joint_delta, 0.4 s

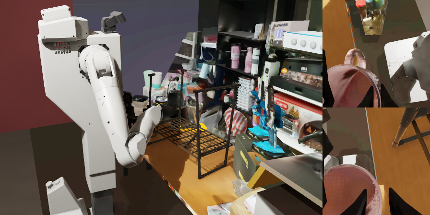R joints -4 -41 46 125 6 -52 52, 293 3 163, -3 57 -82, 99 -9 -10, 28. L joints -11 42 -40 -134 -29 36 61, 214 5 165, -2 -58 -81, -98 17 -10, 9. Camera -277 -1634 946, 36 87 -34, 93 -38 0

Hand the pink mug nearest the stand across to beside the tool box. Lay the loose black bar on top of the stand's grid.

R507513497492518502507472 L501501499501502501500491
